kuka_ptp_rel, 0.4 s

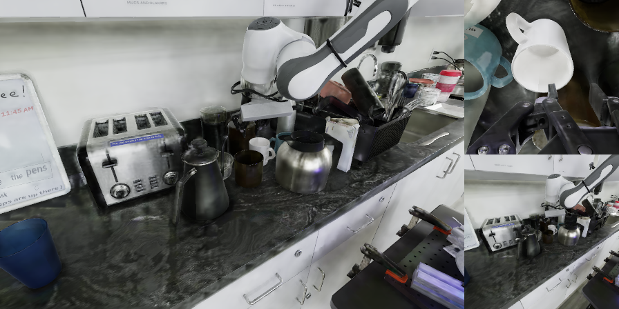R joints -9 21 34 -114 -43 139 72, 618 224 268, 32 -14 -94, 35 94 -3, 39. Camera 54 634 583, 75 -44 -50, -52 -85 -3

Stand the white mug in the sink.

PTP_REL {A1 0.66, A2 2.82, A3 -1.12, A4 -0.12, A5 -3.74, A6 1.71, A7 3.04}
GRIP(39.6)
